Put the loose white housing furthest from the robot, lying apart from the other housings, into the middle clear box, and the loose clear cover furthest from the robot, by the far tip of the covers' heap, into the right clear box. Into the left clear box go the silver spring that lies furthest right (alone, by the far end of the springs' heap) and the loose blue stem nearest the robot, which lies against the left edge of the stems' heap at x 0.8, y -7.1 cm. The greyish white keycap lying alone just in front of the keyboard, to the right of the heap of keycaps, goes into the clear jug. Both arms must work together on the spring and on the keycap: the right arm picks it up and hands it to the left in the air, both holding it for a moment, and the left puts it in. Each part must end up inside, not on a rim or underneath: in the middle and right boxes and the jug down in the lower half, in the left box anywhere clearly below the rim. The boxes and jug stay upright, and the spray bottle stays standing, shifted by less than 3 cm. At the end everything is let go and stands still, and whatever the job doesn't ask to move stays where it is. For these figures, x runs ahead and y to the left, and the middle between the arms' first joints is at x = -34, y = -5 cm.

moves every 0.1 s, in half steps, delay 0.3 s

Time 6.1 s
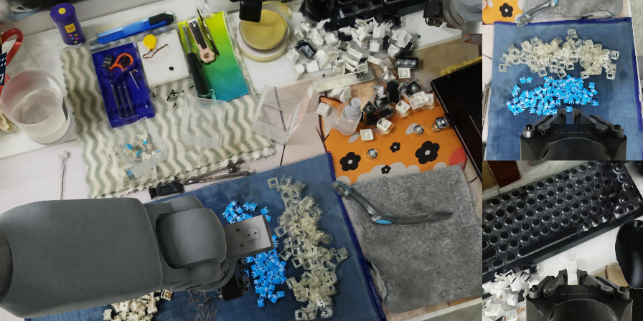C573 R583786395504593535599500489016e627687297 L506790295524597507526501403012e433647270

R451456462504476501490 L484464521504496501490e502456492
R451454462504476501490 L483466523506498501490
R451454460504476501490e522460492 L479468524504496501490
R451454462506476501490e520456494 L477470524504496501490
R458458465506478501490 L482476521
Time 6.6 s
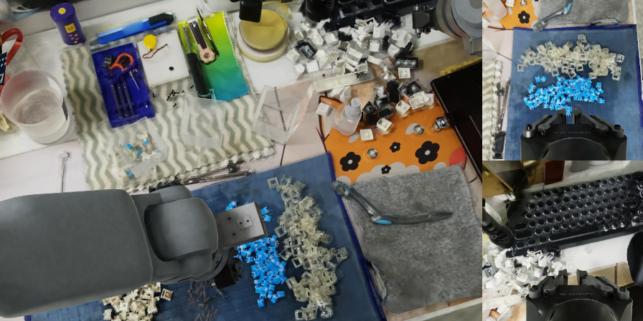C573 R573775388497592538600500509016e634679294 L503782300523597511528504404012e431640268

R465464471504480501490 L485482515502498500490e507472495
R472472476502484500490 L489486512e513474498
R475476481502488502490e504468503 L492488511502498500490
R481482484502492502490e503462505 L494490509
R489484492502494498490 L495492507
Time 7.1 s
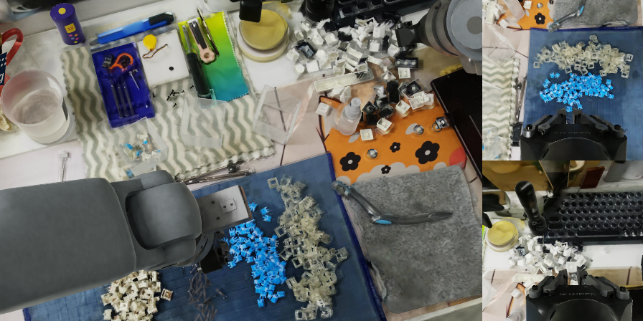C573 R563766379489591540596500528016e638672293 L498777304523596514530506405012e430634266

R489488492500494500490 L497492505
R489488492500494500490 L497494505e510486502
R491490494e499472504 L497494505502498500490e512486502
R493490495502496500490e497466505 L497496505
R493490495 L497496504
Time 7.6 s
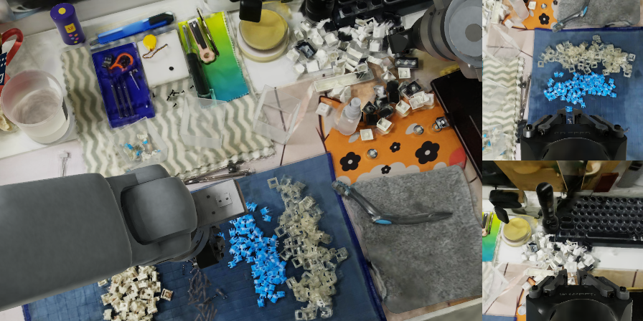C573 R559762376486591540594500534016e639667293 L497775305523596514531507405012e431632265

R491490494502494500490 L499496504
R495494497 L499496504
Re500486502 L500496502
Re497488504 L500496502
hold
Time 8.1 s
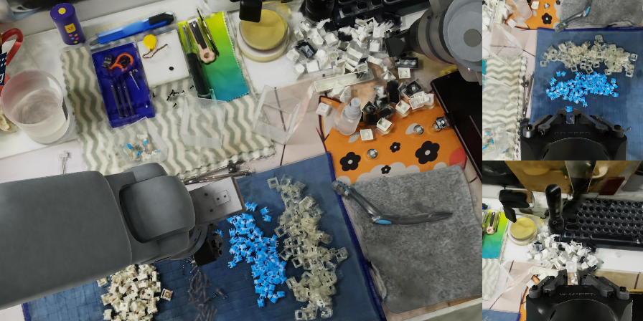C573 R557760375484590540593500538016e639663293 L497774306522596515532507406012e432630265

R496498501
R496498499
hold
hold
hold
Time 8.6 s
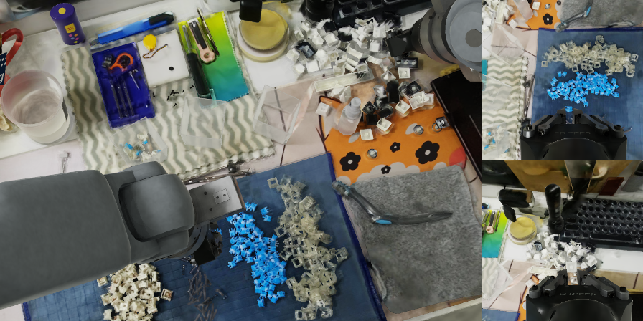C573 R558760375484590540593500538016e639661294 L496774306522596515532508406012e432630265

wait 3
R491500492500496500490 L487500516502500500490
R482500486502490500490 L474500529
R474500477502482502490 L456500548504498503490
R469500469502480502490e500478502 L450500559505498503490
R469502469502480500490e497472504 L445500562505498503490
R480500480502486498490 L463500542e487510495
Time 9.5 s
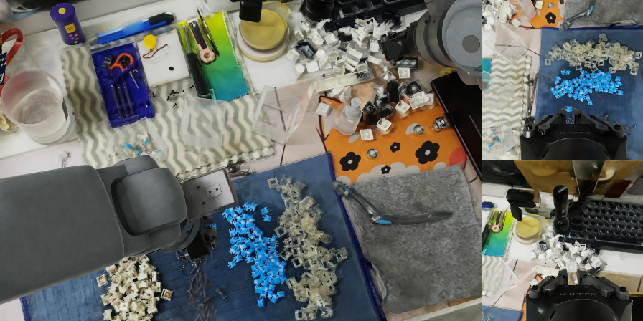C573 R555759373481590540590500543016e639661294 L494774309522596516531508405012e431630265

R476500479502486500490 L463500542e485514495
R469500473504480503490 L460502547502498500490
R464500466504476503490e495476505 L445500562506496501490
R478502477502486500490e491470506 L461502543
R480500480502484500490 L459502541504498503490
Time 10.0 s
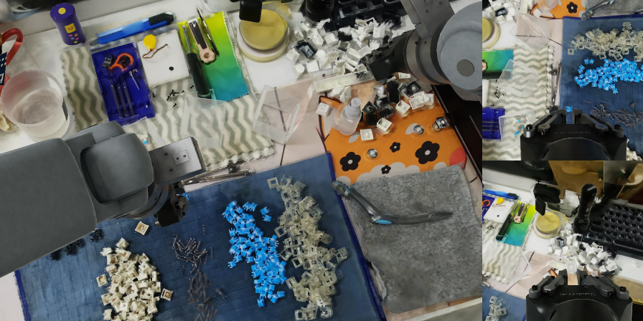C573 R548759367474588539583500556016e638658294 L483774321521596518532511406012e429631264

R469498473502480502490 L456502548
R466500467502478502490 L445502561504498503490e484528499
R478500477502486500490e488476508 L461502543e482524497
R467502471502480502490e484474511 L472514539504496501490
R453500458504468503490 L475526544
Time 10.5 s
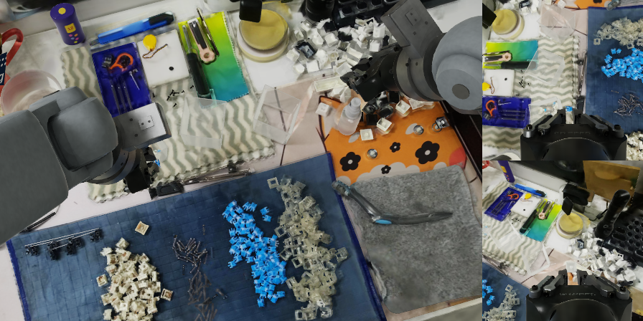C573 R540759360466587536572500569016e637654295 L473774333520596521532514406012e428634264

R467502469502480502490 L482522531
R466502467502480502490 L494532521
R453500460504470503490e479482514 L507550516
R466502467500478502490e479478514 L506540509e498544508
R469508471502478502490 L502522511502500500514e492532500
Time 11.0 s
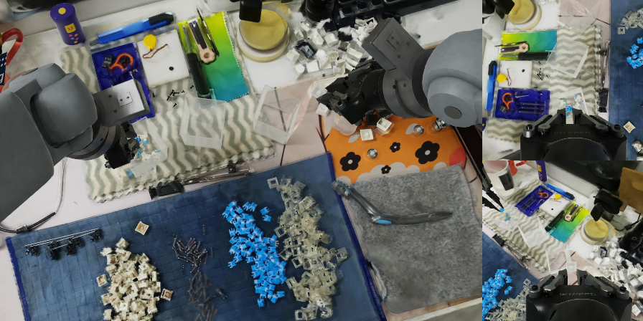C573 R532759353457585530558500582016e635650296 L466778342519595524534516407012e427640266

R458514463503472505490 L502516511
R450526453501466504490 L502516502500500500505
R452534454501464504490 L502506502
R474524475500480502490
R475526473500480502490 L496480497
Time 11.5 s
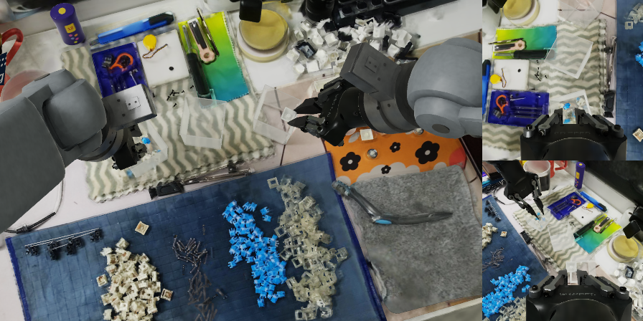C573 R520760343448583520536500593016e630648300 L468785343519595524534516407021e428647267

R460530464501472504490 L492460490
R473526472500480502490 L493468493e477486481
R478522477500482502490 L505468476499502496500e469488473
R469524473500476502490 L516456458498502489500
R469526471500478502490 L513456464498502489500
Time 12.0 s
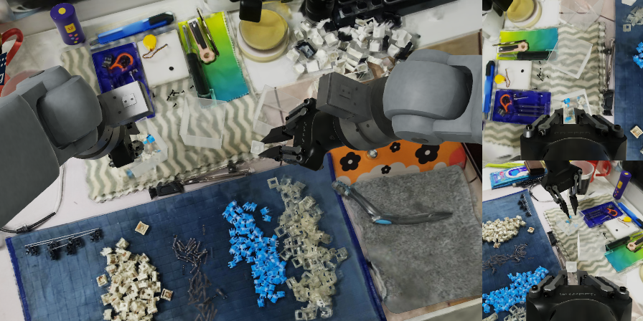C573 R511766335441581509514499599016e623650304 L467781343519595524534517407019e427645266

R474524477500482502490e479528512 L531476459497502485505
R474524475500480502490e480530510 L545492446496504479505
R467522471499478504490 L549494436497504475500
R477514483500486502490 L533496458497502483500e469518473
R482516486500488502490 L532504462497504485505e472524478
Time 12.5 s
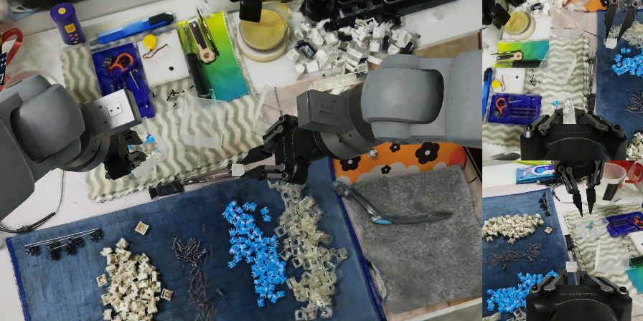C573 R504771328439579497494500600016e616654308 L471773335528593523534512407021e418641259

R479514484500486502490 L536506462497504483505
R479516482500486502490 L533510458497504485500
R482514486500488502490 L527508465498504487500
R488512489500490500490 L524506472498502489500
R493508495500494500490 L514506480497502493500
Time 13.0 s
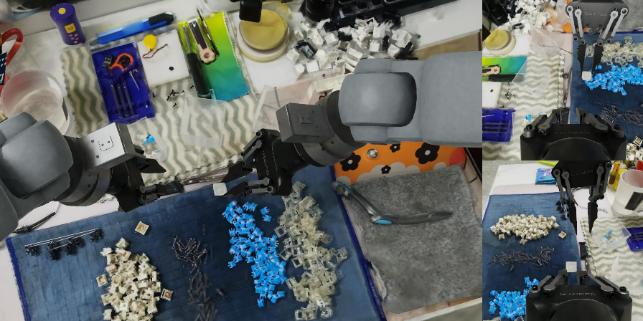C573 R497775323438578488480500598016e610658311 L479772324543588520532505406026e411645252

R495506495500496500490e498514502 L513504486499502494500e489516492
R495508495500496500490 L511506488e490518490
R493506495 L509508485499500496500
R496506499500496502490 L511506488499502494500
R495504497 L508506489
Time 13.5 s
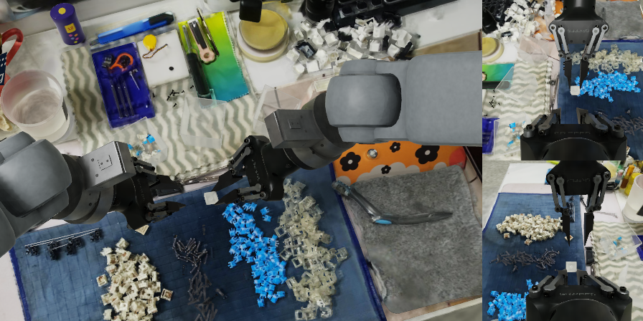C573 R495776320439577483473500596016e606660312 L484773319550585518531502405027e408648250

R496506497500498500490 L506508489499500496500
R495504495500496500490 L508506491
R496504497 L505504493
L503502496
hold
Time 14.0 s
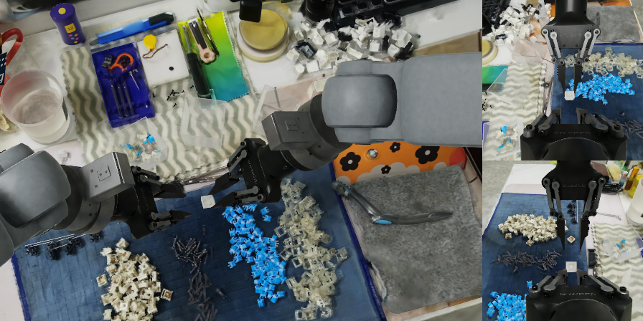C573 R493777319438576481471500596016e605661312 L486775316554582518530501405027e407650249

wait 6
L507504505
L513508509
L515510509
L509508506
L507506505
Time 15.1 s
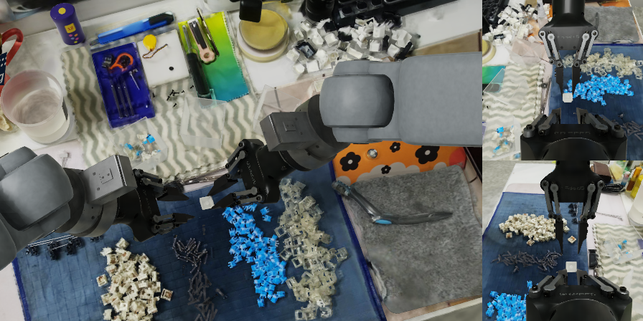C573 R493778319438576481470500595016e605662312 L487775316554582517530500405027e407651249

L509504506
L511504506
L511504504
L507502504
L504500503500502500473
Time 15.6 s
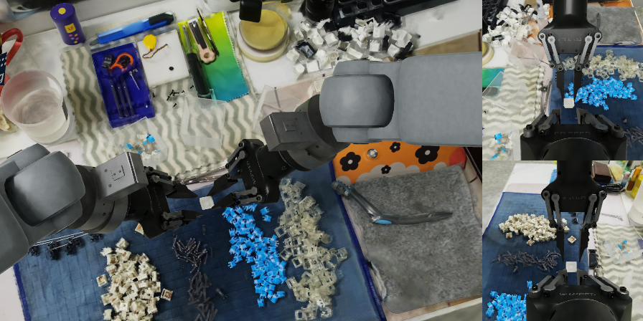C573 R493778319438576481470500595016e605662312 L490777317554582517530500405027e409652251

L500500502500500500473
L500500500500500500481
L500500500500500500484
L500500502500500500484
L500500500500500500484
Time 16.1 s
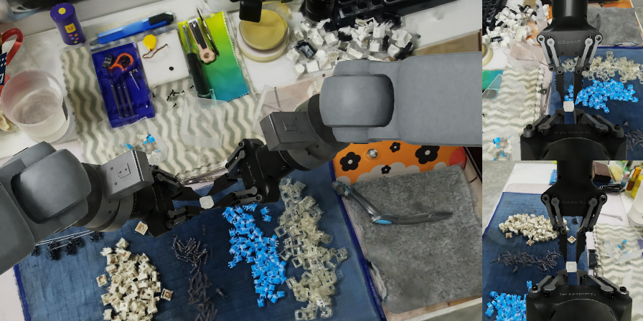C573 R493778319438576481470499595016e605662312 L491777317554582517530500404016e410653252

hold
hold
hold
hold
R500500500500500500514
R500500500500500500512
R500500500500500500509
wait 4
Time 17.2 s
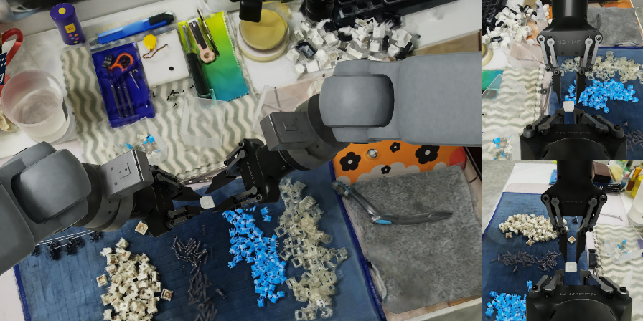C573 R493778319438576481470499595026e605662312 L491777317554582517530500404016e410653252

R507498504 L494498499
R513496505 L486498497
R513496507501506496500 L469486504499500504490
R509496506501512494500 L453474511500500508490
R488498500502518492500 L447462528502498513490
R473500495502520488500 L448460535501496515490
R464498489504518491500 L454460538501496515490e499476494
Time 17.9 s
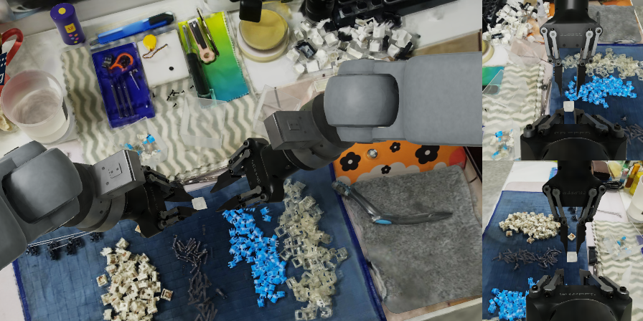C573 R495778319439578482472500596026e605661312 L487776318553583517530500405016e409651251

R462498488502518490500e481514504 L451462539501498516490e501480496
R464502489500522488500 L449462541501498516490
R460502486500520490500 L450460545501498516490
R460502484500520490500 L444472544501498516490
R462504488500522488500 L436484544503496517490
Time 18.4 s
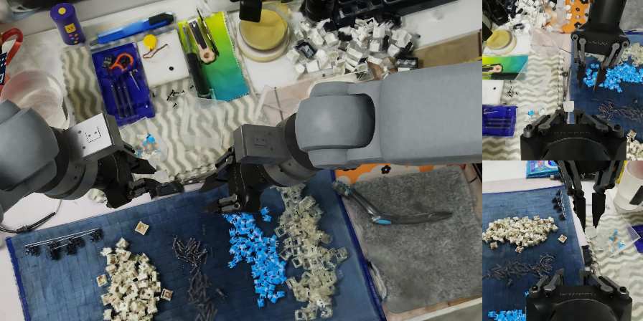C573 R489779319446584495491500600026e602662313 L474767325541589518532504405016e409644249

R462502486500520490500e439492510 L433492540501496516490
R462502488500518490500e433484509 L435494538501498516490
R466504495500518488500 L435496542500498518490
R464502497500520488500 L431498541500498518490e511506514
R462504497498522489500e430490502 L430498543503498517490e509508514
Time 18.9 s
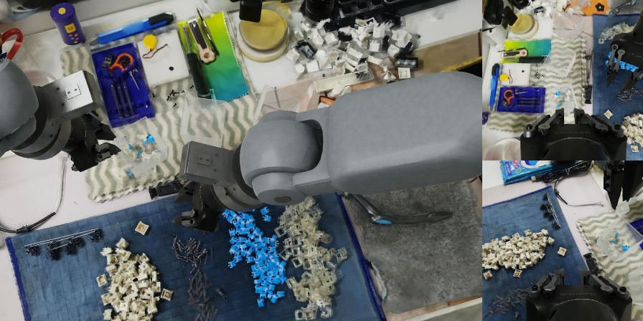C573 R480780316454589504511501599026e591665315 L461762335528594519533509406016e412639252

R463504493498522489500e423482499 L433500542503496517490
R467502502500520488500 L433500540501498516490
R479500504502510492500 L460500525500500510490
R485506505499510496500 L461500521500498508490
R493514505497514493500e462492495 L461502521500500510490
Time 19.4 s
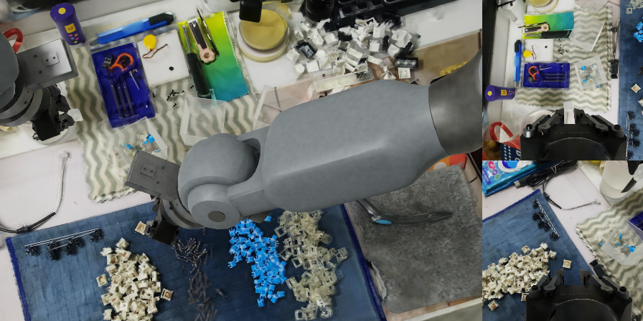C573 R472781314466593510530501595026e574663315 L444761345513597520532515406016e416639256

R490514500497514493500e458490494 L458500524500500510490
R491508506501510494500 L466500520500498508490
R494506509501508494500 L471500515500498508490
R497506505501506496500 L478500510501500506490
R498506502500506498500 L484500509
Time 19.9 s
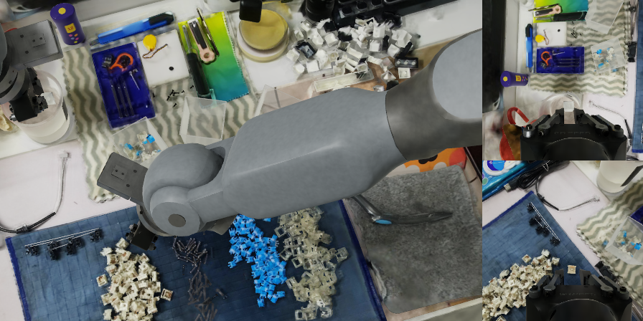C573 R468783313472595511540501592026e565663314 L435761351505598521531518407016e420640260

R500506502498506498500 L484502507499500504490
R500506502 L487502506
R499506504500504498500 L489500506
R501506504500506498500 L487502506499500504490
R500506502 L487502506
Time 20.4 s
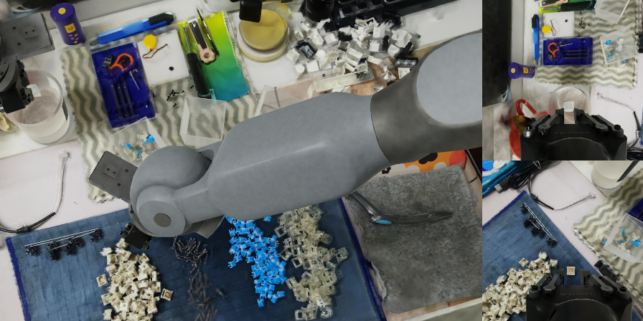C573 R468785313475596512545500589026e562664314 L430761354501598521531520407016e421641261

R499504504 L493502503
Re492494498 L494500501
Re492492498
R501498504
R499498504
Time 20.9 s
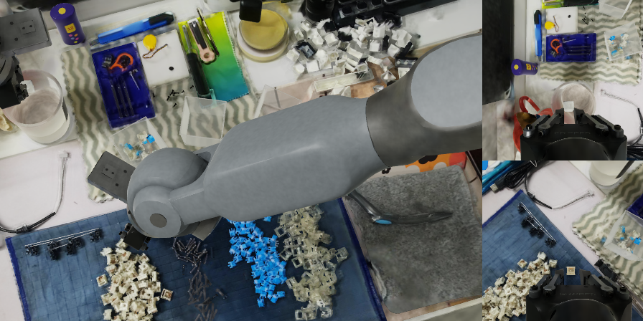C573 R468786313477596512547500588026e561665313 L428761355499598521530520407016e422641262

R499498504
hold
hold
hold
hold
hold
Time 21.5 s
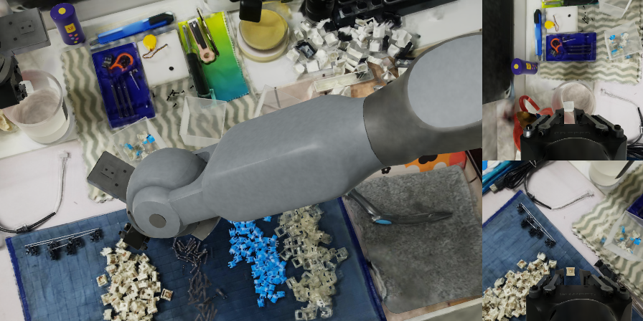C573 R468786313477596513547500588026e560665313 L428761355499598521530520407016e422642262

R502506500 L504518501
R502512498 L506538501
R503518496498498498500 L509556504
R503524495 L509560508
R503524496 L506562513
R503524496 L501562516
R501516496 L497556516e510556510
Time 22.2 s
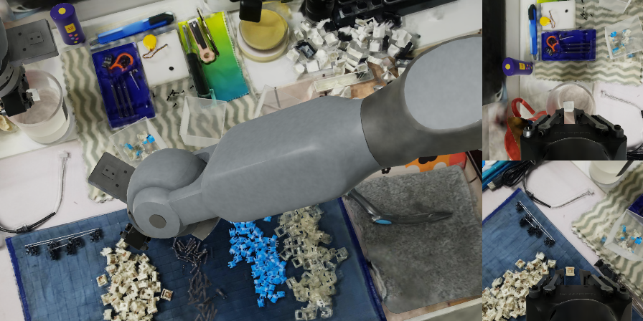C573 R468788314477597512547500588026e560665313 L429770355499598520530520407016e424647264

R500510498 L497548516e509552508
R498506498500498502473 L500526510502498500514
R498504498500498500473 L499506506502498500505
R503502496500500500483 L501496504
R502502498500500500487 L502496502
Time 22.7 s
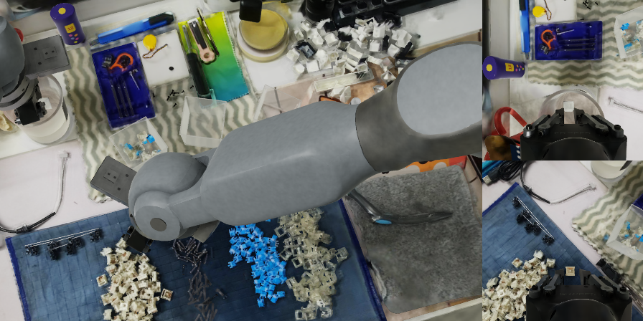C573 R468792313477597512546500589022e559668313 L429784357499598520530520407017e427659268

R503502496500500500487 L502496502
R502502498500500500487 L502496502
R502488500500496498490 L502486500
R504474503500494498490 L501478496
R510448520505486497490e517462507 L502452490
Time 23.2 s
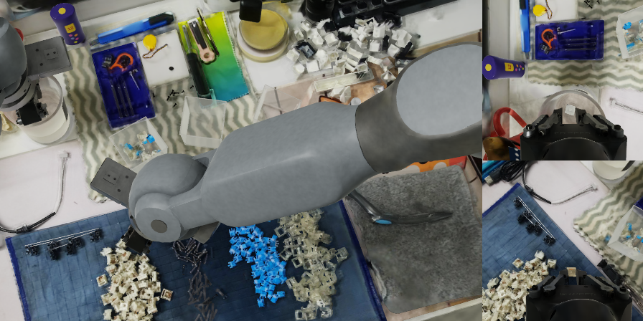C573 R468792313477597512546500589014e559667313 L429784358498598521530520407022e427659268

R517430536507480495490 L503434484
R524424552509478496490 L505424485
R531428561509478498490 L506428481
R527450548507484497490e511426498 L505448483e478470477
R520466534505490497490e495436493 L502466488e483484482
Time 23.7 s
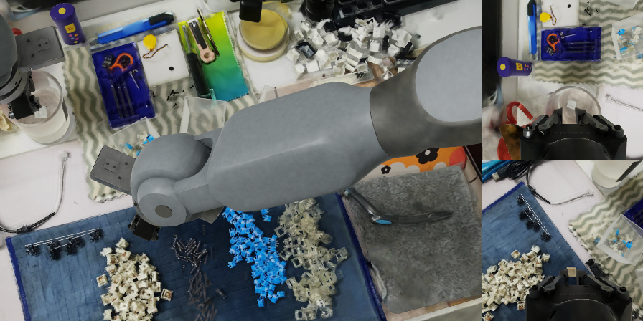C573 R471783317479597512535496593014e562660314 L429773357498598522531521407022e423652265

R507484514502494498490 L507488493
R502492509 L505496497
hold
hold
hold
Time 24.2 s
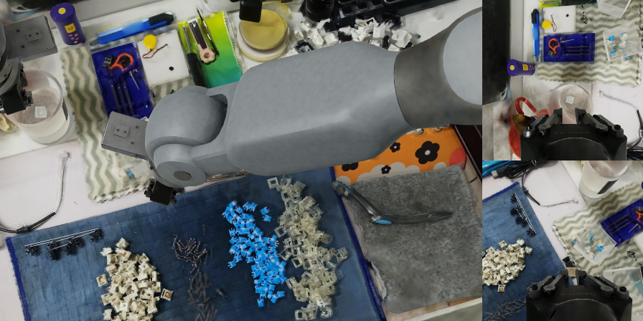C573 R476773326480597514525492596014e564647314 L429763354498598521531521407022e419645261

hold
R506498511502494500490
R512500521502488498490
R528500544504478499490e499468494
R537498560505470497490e499460494
R531496551507482497490
R525498548506482499490
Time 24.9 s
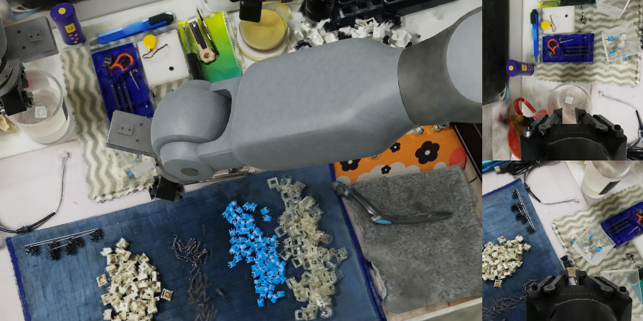C573 R477774328478597513518491598014e565646313 L429764354499598521530520407022e419645261

R532500553504470499490
R529498549505480497490
R530496555506482499490
R530498553506470501490
R529500547504482499490
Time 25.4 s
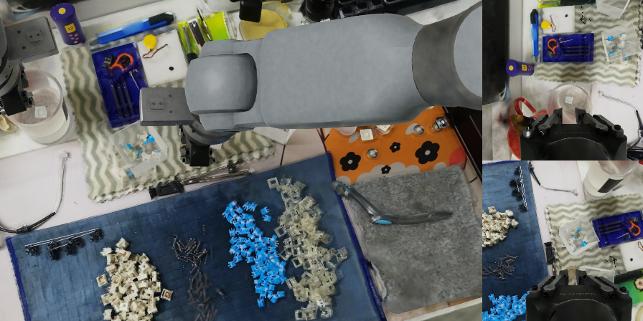C573 R485774340477597511494487599014e566640313 L429764354499598521530520407022e419645261

R517510538504488499490
R506524532504484501490e511536508
R503546527502490498490e508560512
R489560512
R481556504
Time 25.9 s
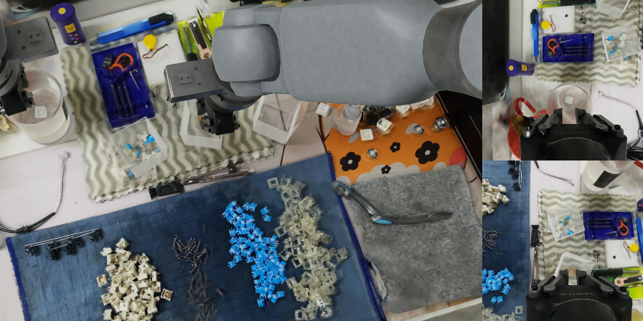C573 R490774350475596511476483595014e567640313 L429764354499598521530520407022e419645261

R483546503
R491526504500502500514e509540504
R497512504500502500506e519530506
R496496499497502504505
R500488500
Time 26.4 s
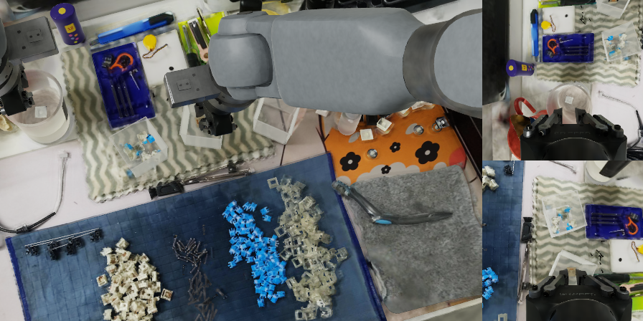C573 R489786353476596511473483595014e566652314 L429764354499598521530520407022e419645261

R509456496
R516426493
R513426494e545456499
R509444494e537470499
R504472493
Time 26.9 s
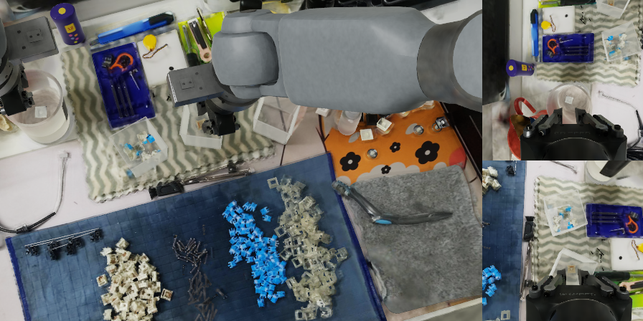C573 R490782352475596510474484595020e570652315 L429764354499598521530520407022e419645261

R498488498
hold
hold
hold
R511500488
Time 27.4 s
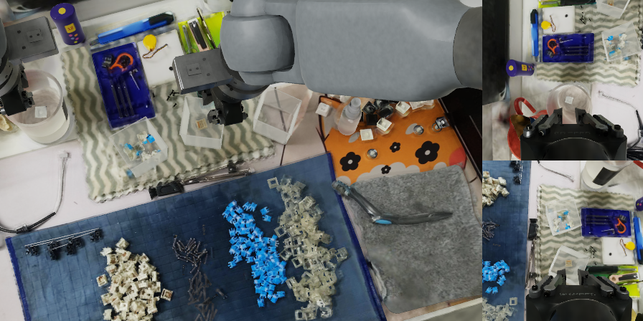C573 R492773352475596510474483595020e577646315 L429764354499598521530520407022e419645261

R523502478496500499500
R540506465492500498500
R551506457492498500500
R551508457492498500500
R551510457492498500500
R552514455492498500500
R551516457492500498500
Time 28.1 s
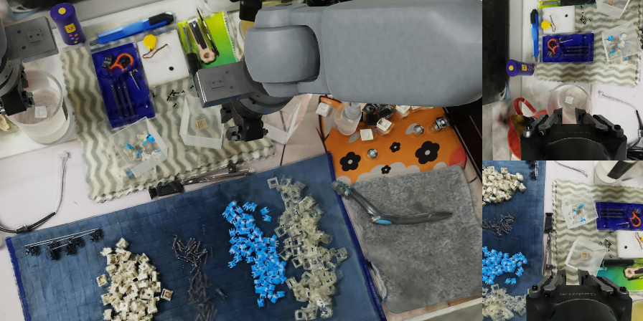C573 R500774344475597505473488596020e583644314 L429764354499598521530520407022e419645261

R539524467492500498505
R527528477494498501505e504504501
R522532482494498501500e498506502
R521528486
R512522490496500499500
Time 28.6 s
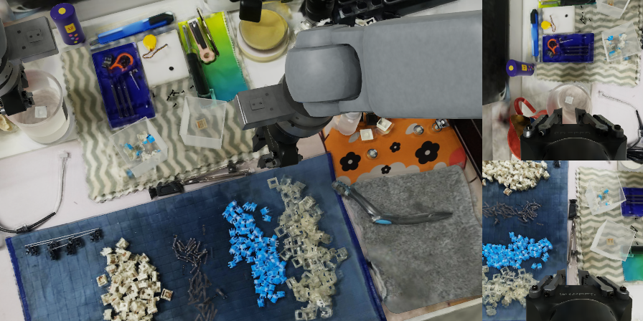C573 R510777335475597499473494596021e592644314 L429764354499598521530520407022e419645261

R509516494
R509514496
R507512497
R507514497498500500500
R507514495
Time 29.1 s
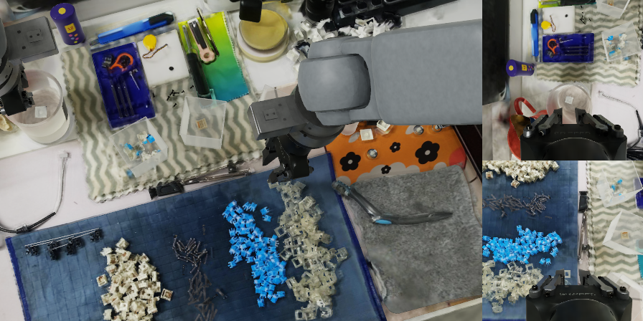C573 R514783332475597494472498596024e592646314 L429764354499598521530520407022e419645261

R509514498
R507512497
R504508499
R502504500
hold
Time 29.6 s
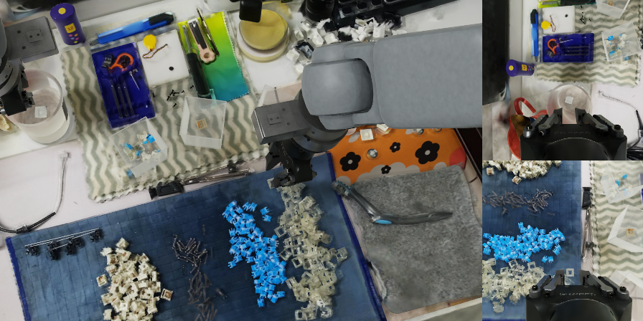C573 R515786330475597493472499596024e592647314 L429764354499598521530520407022e419645261

hold
R502512500498498500500
R502520500498496500500
R502528500
R500530500
R500524500
R500514502
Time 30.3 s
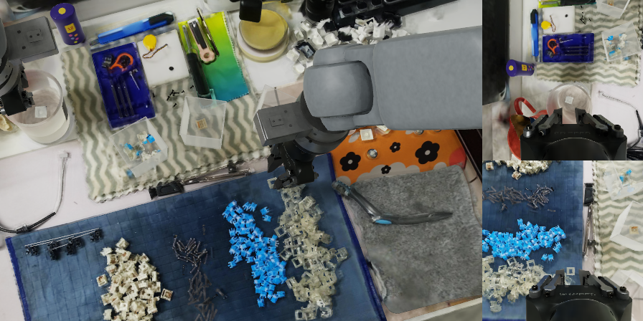C573 R516789330475597492471500596024e591649315 L429764354499598521530520407022e419645261

R500506502500498500475
R500502502500498500475
R500502500500500500484
R500502500500500500488
R500500500500500500488
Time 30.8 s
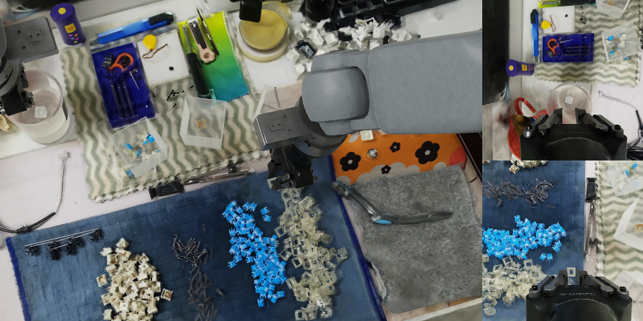C573 R516793331475597492470500595014e590652315 L429764354499598521530520407022e419645261

R500500500500500500488
R502482502502500498490
R501462506504500499490
R501426527509502498490
R503402547513504496490
R499414545511502498490e521448488
R500440533507500497490e514466491
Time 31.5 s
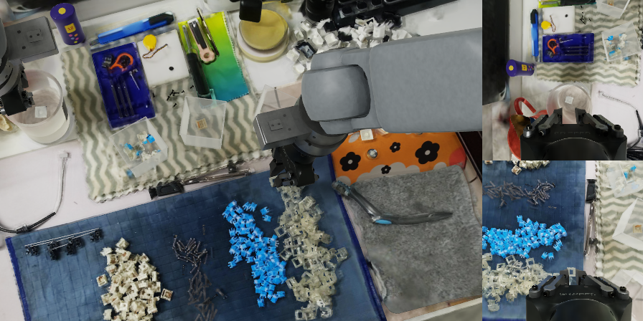C573 R517788331477597494470499595013e591649315 L429764354499598521530520407022e419645261

R501472515
R496486507
R498496502
hold
hold
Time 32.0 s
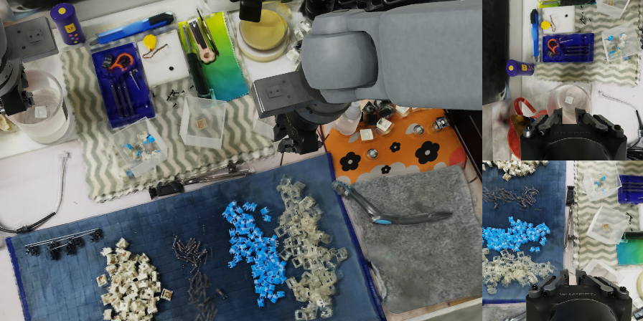C573 R518774339479598500471494596013e593639313 L429764354499598521530520407022e419645261

R502498521504500501490
R506498542506500499490
R510502563509502496490
R512508574511502494490
R510510563511502496490
R504530542506502499490
R495550526
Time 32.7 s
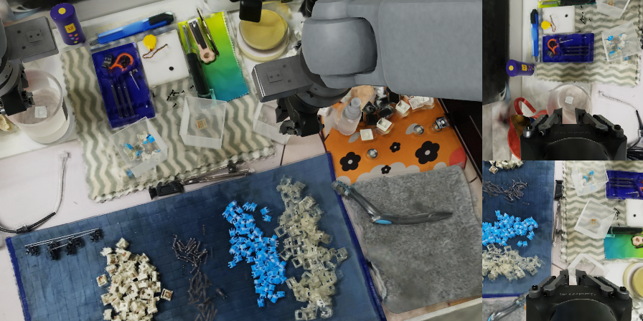C573 R519774348481598505471489595013e592640313 L429764354499598521530520407022e419645261

R493562513
R492562509
R495542505500500498514
R499522504
R501502504500500500505
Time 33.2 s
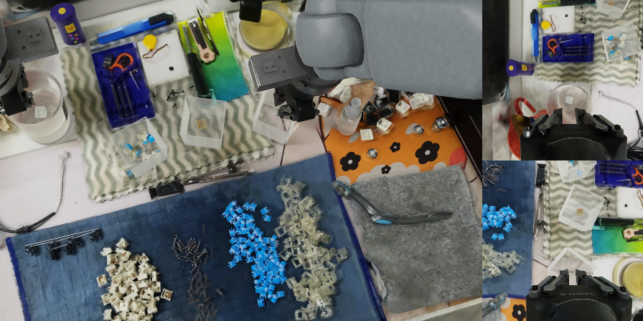C573 R518783356482598509472486595013e587646315 L429764354499598521530520407022e419645261

R502496502
R507464495
R514430493
R513426496
R509442496
